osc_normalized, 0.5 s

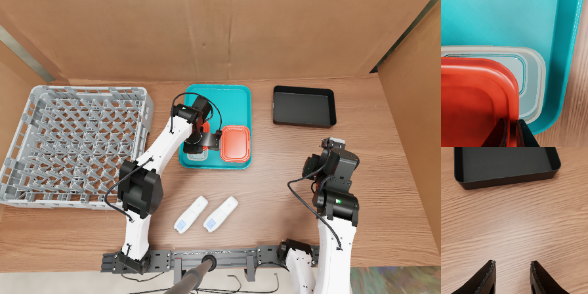R 286 -341 234, 68 -22 -70, -29 -96 2, 21. L 393 59 91, -1 1 -100, -100 8 1, 9. Camera 54 -33 945, 37 0 -93, -4 -100 -1

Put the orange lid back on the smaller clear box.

[0.000, 0.000, 0.000, 0.000, 0.000, 0.000, 0.53, -0.173, 0.014, -0.084, -0.037, 0.012, -0.002, 0.89]
